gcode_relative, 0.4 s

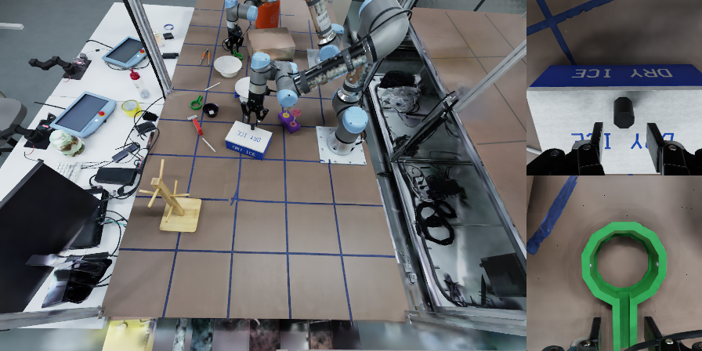R 649 -402 15, 0 0 -100, 87 50 0, 41. L 489 344 133, 9 23 -97, -94 34 0, 42. Camera 467 1124 1014, -4 -47 -88, -100 -2 5

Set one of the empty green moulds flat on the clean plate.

T1 G91 G1 X0.4 Y0.3 Z0.1 A0.0 B0.0 C-0.3 S0.2
T2 G91 G1 X0.0 Y0.0 Z0.0 A0.0 B0.0 C0.0 S42.0
